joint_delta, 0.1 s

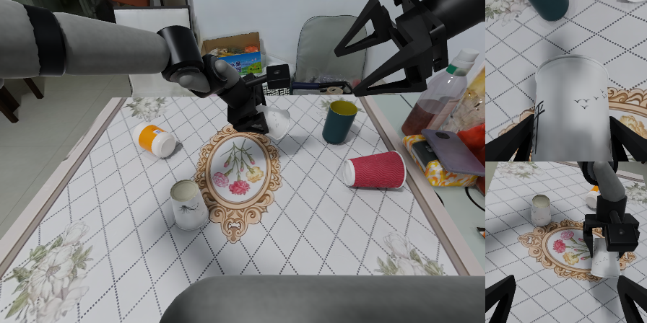R joints -87 85 -67 -123 57 6 -62, 395 -92 301, 6 78 -62, 98 6 18, 89. L joints -85 45 -84 -99 43 14 -33, 518 17 124, 24 -58 -78, -96 -2 -28, 64. Torso joints 429. Base. Camera 62 61 452, 70 1 -72, 1 -100 0

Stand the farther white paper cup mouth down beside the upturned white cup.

R500500500500500500500501 L452504467460466530484498 B500500500
